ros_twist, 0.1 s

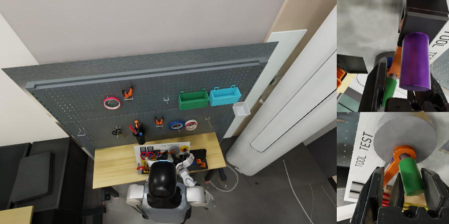R 280 -38 192, 80 38 -46, -29 -41 -86, 41. L 297 6 187, 85 -40 -35, 38 0 93, 31. Camera -149 -17 1328, 57 2 -82, 4 -100 0

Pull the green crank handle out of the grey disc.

right_twist: {linear: {x: 0.004, y: 0.003, z: -0.006}, angular: {x: 0.00, y: 0.00, z: 0.00}}
right_gripper: {position: 0.042}
left_twist: {linear: {x: 0.000, y: 0.000, z: 0.000}, angular: {x: 0.00, y: 0.00, z: 0.00}}
left_gripper: {position: 0.030}
